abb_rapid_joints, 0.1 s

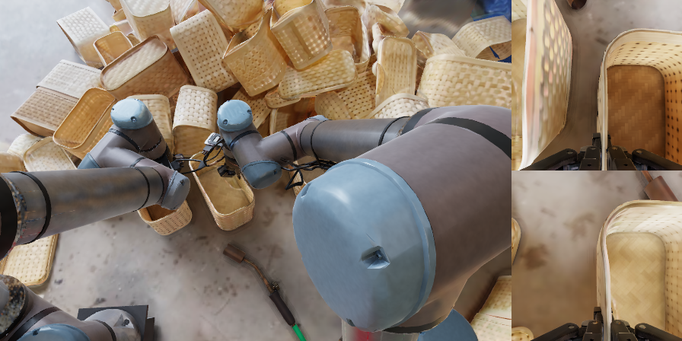R joints 114 -60 113 -143 -90 -1, 440 17 156, 0 0 -100, -44 90 0, 5. L joints 62 -70 130 -147 -94 -56, 432 229 158, -7 -4 -100, -48 88 0, 5. Camera 84 1 956, 42 -4 -91, -5 -100 2
T_ROB_R: MoveAbsJ [114.2,-60.3,113.4,-142.8,-89.7,-1.2], vmax, fine, tool0;
T_ROB_R: g_MoveTo 5.4;
T_ROB_L: MoveAbsJ [61.8,-70.0,130.2,-147.3,-93.9,-55.9], vmax, fine, tool0;
T_ROB_L: g_MoveTo 5.1;

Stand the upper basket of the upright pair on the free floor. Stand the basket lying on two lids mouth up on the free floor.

T_ROB_R: MoveAbsJ [114.2,-58.6,113.7,-144.7,-89.7,-1.3], vmax, fine, tool0;
T_ROB_R: g_MoveTo 0.4;
T_ROB_L: MoveAbsJ [61.5,-66.0,130.4,-151.2,-93.8,-56.0], vmax, fine, tool0;
T_ROB_L: g_MoveTo 0.0;
